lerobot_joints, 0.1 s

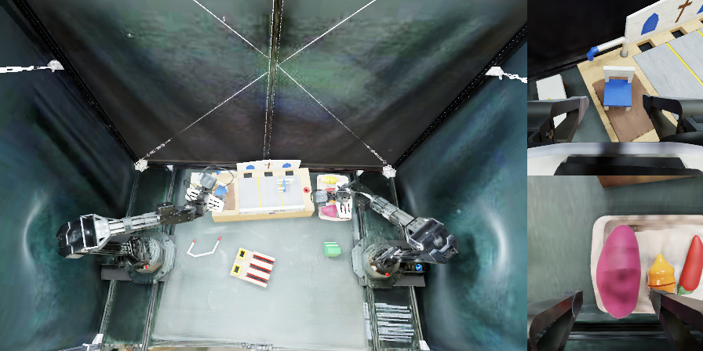R joints -54 -10 40 1 59 -53, 210 -315 82, 0 -1 -100, 100 -2 0, 64. L joints 24 -19 43 48 41 -75, 232 203 163, 65 -27 -71, -37 -93 2, 65. Camera -198 29 1249, 43 -2 -90, 2 -100 3
{"right_j1.pos": -54.4, "right_j2.pos": -9.5, "right_j3.pos": 40.0, "right_j4.pos": 1.2, "right_j5.pos": 59.3, "right_j6.pos": -53.1, "right_grip.pos": 99, "left_j1.pos": 23.8, "left_j2.pos": -19.0, "left_j3.pos": 42.7, "left_j4.pos": 48.0, "left_j5.pos": 41.2, "left_j6.pos": -75.4, "left_grip.pos": 99}

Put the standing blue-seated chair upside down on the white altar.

{"right_j1.pos": -54.4, "right_j2.pos": -9.5, "right_j3.pos": 40.0, "right_j4.pos": 1.3, "right_j5.pos": 59.3, "right_j6.pos": -53.1, "right_grip.pos": 100, "left_j1.pos": 23.4, "left_j2.pos": -18.2, "left_j3.pos": 42.7, "left_j4.pos": 48.6, "left_j5.pos": 41.2, "left_j6.pos": -75.6, "left_grip.pos": 100}
